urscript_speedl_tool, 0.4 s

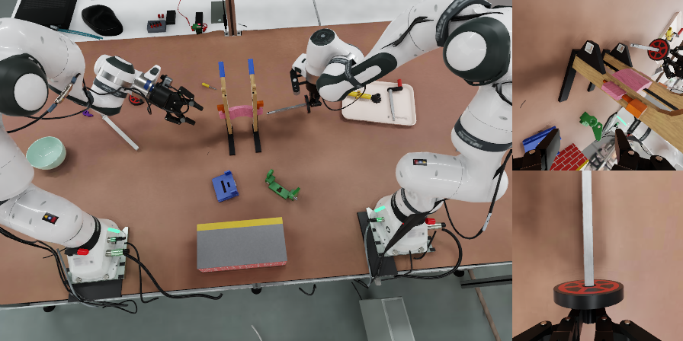R 219 972 755, 9 99 10, -13 -9 99, 17. L -229 899 641, 84 48 -25, 53 -73 43, 62. Camera 1050, -1 91 42, 100 1 0

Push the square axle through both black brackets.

speedl(in_tool([0.000, -0.001, 0.001, 0.00, 0.00, 0.00]), a=5) # right
rq_move(255) # right
speedl(in_tool([0.000, 0.000, 0.000, 0.00, 0.00, 0.00]), a=5) # left
rq_move(77) # left
